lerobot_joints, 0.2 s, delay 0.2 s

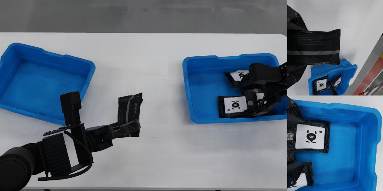R joints -55 -44 59 -48 3 -13 69, 546 -319 57, 8 37 -93, 99 11 13, 83. L joints -8 43 -35 -120 97 26 35, 418 37 110, 55 -56 -62, -9 -78 62, 70. Camera 129 -21 845, 46 2 -89, 5 -100 0
{"right_j1.pos": -54.7, "right_j2.pos": -43.7, "right_j3.pos": 58.8, "right_j4.pos": -48.3, "right_j5.pos": 3.1, "right_j6.pos": -13.5, "right_j7.pos": 69.1, "right_grip.pos": 78, "left_j1.pos": -8.3, "left_j2.pos": 43.1, "left_j3.pos": -35.2, "left_j4.pos": -119.7, "left_j5.pos": 96.6, "left_j6.pos": 26.2, "left_j7.pos": 35.0, "left_grip.pos": 66}

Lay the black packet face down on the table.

{"right_j1.pos": -45.9, "right_j2.pos": -54.1, "right_j3.pos": 56.1, "right_j4.pos": -67.4, "right_j5.pos": 1.0, "right_j6.pos": -6.5, "right_j7.pos": 66.8, "right_grip.pos": 79, "left_j1.pos": -12.8, "left_j2.pos": 40.9, "left_j3.pos": -37.8, "left_j4.pos": -119.4, "left_j5.pos": 97.6, "left_j6.pos": 29.7, "left_j7.pos": 45.3, "left_grip.pos": 28}
